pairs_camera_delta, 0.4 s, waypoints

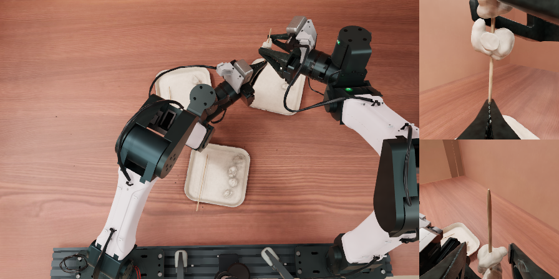R 129 -205 781, -82 -45 36, 55 -79 26, 39. L 128 -179 862, 79 -62 2, 60 76 -27, 1. Camera 894, -2 -31 -95

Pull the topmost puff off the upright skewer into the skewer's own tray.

R: position x=-2 y=-2 z=+6 rotation rx=-0.3 ry=+0.0 rz=+0.0 grip=-5 | L: rotation rx=+0.1 ry=+0.0 rz=+0.0 grip=-1
